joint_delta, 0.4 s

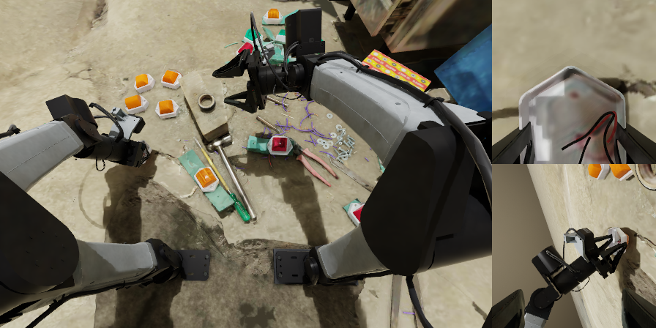R joints 12 102 76 -20 -65 59, 385 48 224, 11 95 -31, -25 -27 -93, 66. L joints 30 94 52 -32 11 42, 300 322 39, 34 -3 -94, -23 -97 -6, 54. Camera 62 -2 563, 37 0 -93, 1 -100 1

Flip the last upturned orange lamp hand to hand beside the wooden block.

R495508542394508530499 L495513510471498498459
